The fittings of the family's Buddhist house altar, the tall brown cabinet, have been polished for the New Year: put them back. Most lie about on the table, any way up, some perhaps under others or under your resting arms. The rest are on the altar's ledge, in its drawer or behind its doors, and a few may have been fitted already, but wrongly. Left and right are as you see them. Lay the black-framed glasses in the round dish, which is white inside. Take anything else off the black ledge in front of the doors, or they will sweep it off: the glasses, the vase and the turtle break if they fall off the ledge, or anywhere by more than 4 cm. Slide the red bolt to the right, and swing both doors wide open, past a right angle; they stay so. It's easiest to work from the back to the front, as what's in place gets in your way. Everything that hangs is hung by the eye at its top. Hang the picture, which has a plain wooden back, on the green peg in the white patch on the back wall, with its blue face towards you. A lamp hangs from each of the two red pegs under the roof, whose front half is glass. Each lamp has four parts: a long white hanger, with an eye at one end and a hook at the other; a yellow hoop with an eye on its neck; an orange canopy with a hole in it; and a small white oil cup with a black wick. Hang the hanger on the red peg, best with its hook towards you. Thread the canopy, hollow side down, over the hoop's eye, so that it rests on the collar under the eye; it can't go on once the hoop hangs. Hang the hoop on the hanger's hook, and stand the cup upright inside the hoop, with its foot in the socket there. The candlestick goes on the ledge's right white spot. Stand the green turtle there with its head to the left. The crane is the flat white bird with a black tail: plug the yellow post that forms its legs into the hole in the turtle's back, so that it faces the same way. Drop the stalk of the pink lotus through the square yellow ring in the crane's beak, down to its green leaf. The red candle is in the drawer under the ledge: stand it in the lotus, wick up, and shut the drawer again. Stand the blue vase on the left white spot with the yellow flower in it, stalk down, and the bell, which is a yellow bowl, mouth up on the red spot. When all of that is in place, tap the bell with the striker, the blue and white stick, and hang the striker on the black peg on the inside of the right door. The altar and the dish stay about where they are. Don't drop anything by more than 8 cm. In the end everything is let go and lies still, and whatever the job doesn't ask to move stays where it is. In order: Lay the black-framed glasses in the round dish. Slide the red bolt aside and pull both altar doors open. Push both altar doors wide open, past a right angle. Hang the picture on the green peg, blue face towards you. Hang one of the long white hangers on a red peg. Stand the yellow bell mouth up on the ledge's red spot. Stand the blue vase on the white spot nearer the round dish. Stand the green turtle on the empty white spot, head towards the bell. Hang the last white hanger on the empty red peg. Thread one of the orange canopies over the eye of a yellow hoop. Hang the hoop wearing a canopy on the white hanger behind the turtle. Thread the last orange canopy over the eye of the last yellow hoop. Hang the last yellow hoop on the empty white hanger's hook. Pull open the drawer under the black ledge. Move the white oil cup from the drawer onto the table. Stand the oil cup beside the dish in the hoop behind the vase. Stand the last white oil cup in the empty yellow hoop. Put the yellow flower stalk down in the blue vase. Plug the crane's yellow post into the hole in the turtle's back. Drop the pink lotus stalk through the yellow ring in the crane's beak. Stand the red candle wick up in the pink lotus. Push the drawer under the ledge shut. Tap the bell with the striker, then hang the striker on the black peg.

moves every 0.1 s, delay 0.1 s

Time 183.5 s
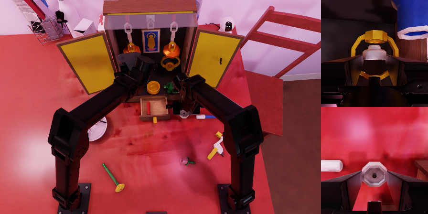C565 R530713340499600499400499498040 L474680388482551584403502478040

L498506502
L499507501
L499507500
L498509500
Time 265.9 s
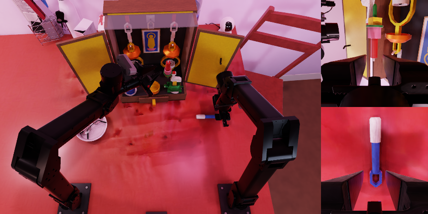C565 R565708338500600500499500600037 L502656362583514553446502584030

R498498502
R498498502
R498498502
R497508502
R498519502
R498523501500501500500
R498520501
R499510502
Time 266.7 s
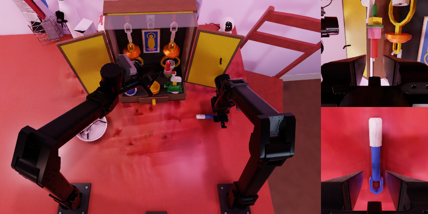C565 R564714338500600500500500600037 L502656362583514553446502584030

R499504501
hold
hold
R500501500500500500463
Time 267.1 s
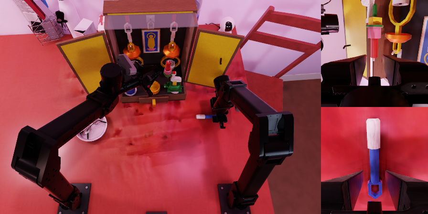C565 R564715339500600501500499600037 L502656362583514553446502584030

R500501500500500500463
R500501499500500500478
R500501499500500500488
R500501499500500500488
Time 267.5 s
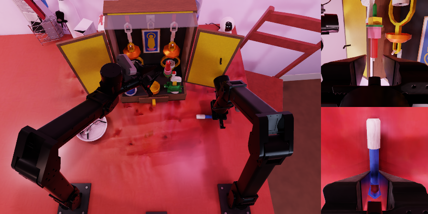C565 R564715339500600501500499600013 L502656362583514553446502584030

R500501499500500500488
R500483499
R500466499
R500470500
R500486499
R500499497
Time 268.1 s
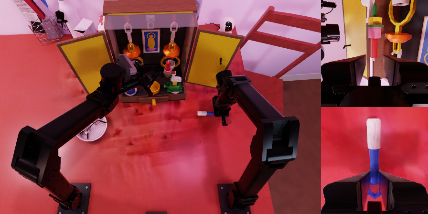C565 R564707339499600502500498600013 L502656362583514553446502584030

hold
hold
hold
R498495502503493499490 L489497494499498501500
R496491504506486498490 L479494488497496501500
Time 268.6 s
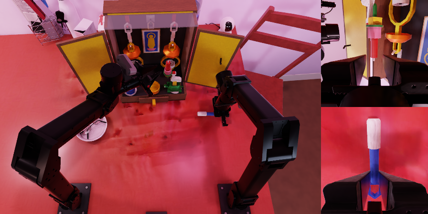C565 R564707339500600501500499600013 L502656362583514553446502584030

R492488508511475495490 L462492482495491502500
R490487511514469492490 L451495480493488503500
R485487513516466490490 L445496480494486502500
R483487514517465489490 L444497480495486502500
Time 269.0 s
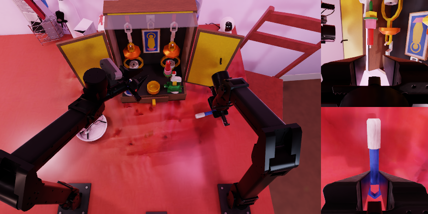C565 R560703340502599513470488595013 L487651355577518561437503578030

R479487516518466488490 L445498479495485501500
R477486517519467487490 L445498478496484501500
R472484517521467487490 L444500477497482500500
R470483518522468487490 L444501478498481500500
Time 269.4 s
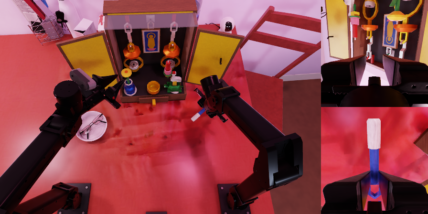C565 R551700343505594535431478569013 L466647346563520575423504564030

R466481517523469487490 L444502478498480500500
R464479517524470488490 L444504477498479500500
R460477514525471488490 L443505477499477500500
R458475513527472488490 L443506478499476500500
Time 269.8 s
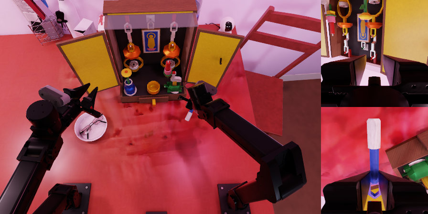C565 R540696346500584555409477535013 L447646338545519587411503545030

R454473510528472488490 L443505479500475499500
R453471508529473489490 L442504478500474499500
R451469504530474490490 L452503482500477499500
R451468501531476491490 L462502486499481499500
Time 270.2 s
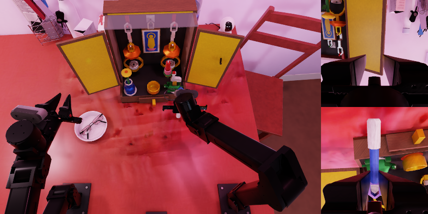C565 R521689348484562577401488489013 L423646330512517598401503511030

R452468497533477491490 L479503492499490499500
R453469495534478492490 L491504496499496499500
R457472493534479492490 L499503498
R459473492535480492490 L500503498
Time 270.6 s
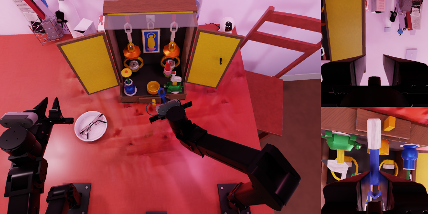C565 R505683345467539586408507461013 L416646327499517599400503499030

R465478492536481492490 L500502498
R470481491537482491490 L500502499
R479485493532486493490 L500502499
R485486494527489495490 L500502499
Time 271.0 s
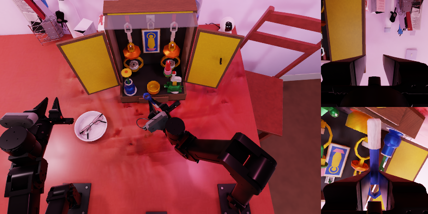C565 R492680343449510585422536449013 L416646327499517599400503499030

R493488497517493498490 L500502499
R499489498509497500490 L500502499
R501491499505499501490 L500502499
R500494499503499501490 L500502499
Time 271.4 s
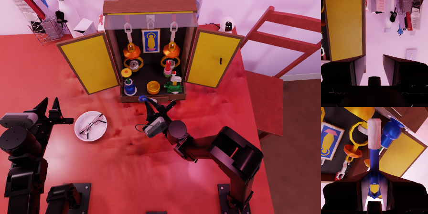C565 R489678342441496580430551451013 L416646327499517599400503499030

R500494499502499502490 L500502499
R500495499
R500495499
R500495499
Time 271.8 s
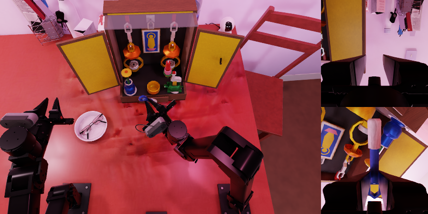C565 R489677342441495580430552451013 L416647327499518598400503499030

R500495499
R500495499
R500496499
R501498500
hold
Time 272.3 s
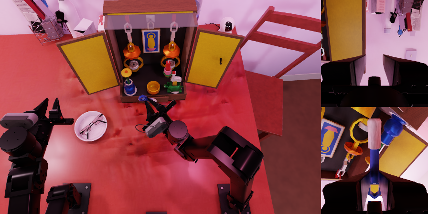C565 R488676342440494580429551451013 L416647327499518598400503499030

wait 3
R500502510
R499504520
R499506526
R498506525
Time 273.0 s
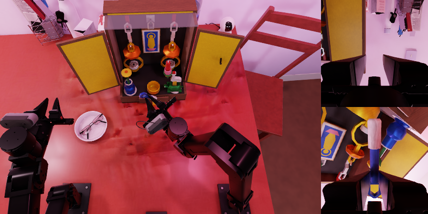C565 R489677345440493580429551451013 L416647327499518598400503499030

R498505515
R498502505
R499493480
R501486461
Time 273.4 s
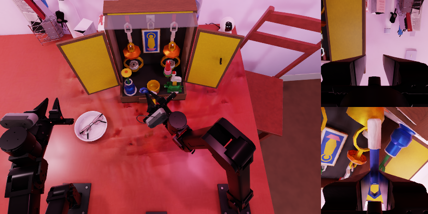C565 R489679351440493580429551451013 L416647327499518598400503499030

R500487469
R501495490
R503501502
R502500501
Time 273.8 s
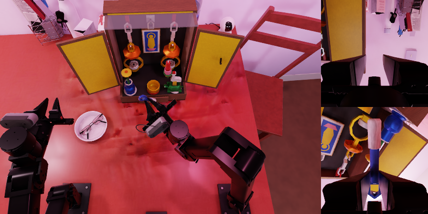C565 R488675341439493579429550450013 L416647327499518598400503499030

hold
hold
hold
hold
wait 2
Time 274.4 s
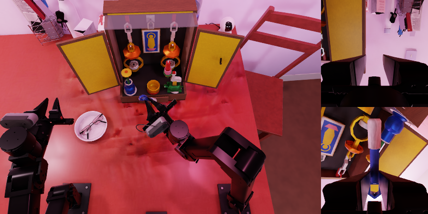C565 R489675341440493579429551451013 L416647327499518598400503499030

hold
hold
R511495502498504503490
R522489504496508507490
R540484509493514512490
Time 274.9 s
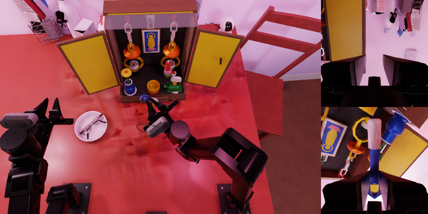C565 R491674342442493581427549452013 L416647327499518598400503499030

R552485512490517514490
R558485514490519514490
R557486515491519514490
R556487515493519514490
